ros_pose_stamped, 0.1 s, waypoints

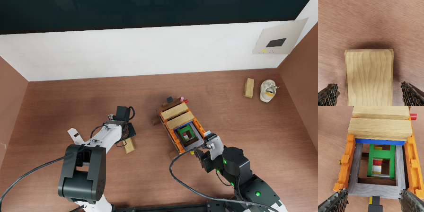R 231 -138 189, 73 36 -58, 44 -90 0, 50. L 365 208 24, 25 9 -96, 36 -93 0, 64. Camera 57 43 865, 48 -3 -88, -7 -100 -1
right_pose: {position: {x: 0.2310, y: -0.1377, z: 0.1893}, orientation: {x: -0.865, y: -0.199, z: -0.449, w: 0.104}}
right_gripper: {position: 0.0503}
left_pose: {position: {x: 0.3651, y: 0.2081, z: 0.0243}, orientation: {x: -0.975, y: -0.180, z: -0.131, w: 0.023}}
left_gripper: {position: 0.0637}

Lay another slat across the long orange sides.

right_pose: {position: {x: 0.2316, y: -0.1384, z: 0.1892}, orientation: {x: -0.863, y: -0.203, z: -0.451, w: 0.106}}
right_gripper: {position: 0.0505}
left_pose: {position: {x: 0.3650, y: 0.2081, z: 0.0239}, orientation: {x: -0.975, y: -0.177, z: -0.134, w: 0.021}}
left_gripper: {position: 0.0000}
